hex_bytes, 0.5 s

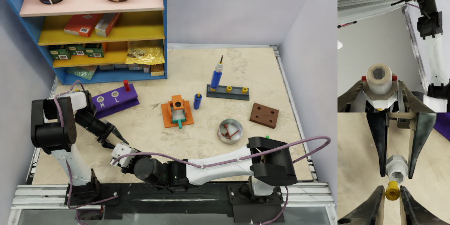R -141 786 276, -74 32 59, 50 -33 80, 13. L -170 840 324, 76 54 -37, 57 -28 77, 28. Camera 949, 0 87 49, 100 0 0

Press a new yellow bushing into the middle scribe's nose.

8047FB7F9800800800FFF800800800800800800FFF
